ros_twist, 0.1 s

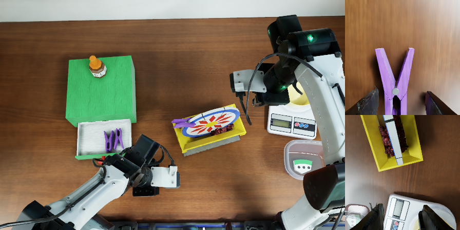R 333 -175 217, 2 17 -99, 100 2 3, 30. L 149 103 17, 0 -30 -95, -100 -2 1, 47. Camera 28 40 906, 35 1 -94, -1 -100 -1

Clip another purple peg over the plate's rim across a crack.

right_twist: {linear: {x: 0.000, y: 0.000, z: 0.000}, angular: {x: 0.00, y: 0.00, z: 0.00}}
right_gripper: {position: 0.030}
left_twist: {linear: {x: 0.003, y: -0.026, z: 0.046}, angular: {x: 0.32, y: -0.03, z: 0.02}}
left_gripper: {position: 0.048}
